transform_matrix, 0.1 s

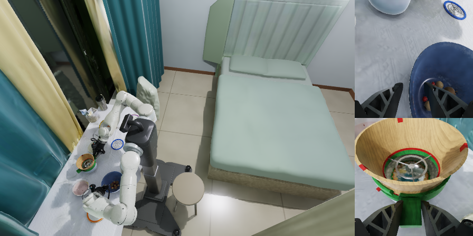R 434 35 77, 36 62 -70, 86 -51 0, 24. L 266 269 71, 20 -64 -74, -73 -61 33, 29. Camera -374 658 1519, 10 -62 -78, -99 -16 0
right matrix: 0.358 0.860 0.364 0.434 0.600 -0.510 0.616 0.035 0.715 -0.002 -0.699 0.077; gripper: 0.024
left matrix: 0.658 -0.725 0.201 0.266 -0.473 -0.606 -0.639 0.269 0.586 0.326 -0.742 0.071; gripper: 0.029

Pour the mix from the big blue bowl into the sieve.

right gripper: 0.000
left matrix: 0.657 -0.726 0.201 0.266 -0.473 -0.605 -0.641 0.269 0.587 0.326 -0.741 0.071; gripper: 0.000
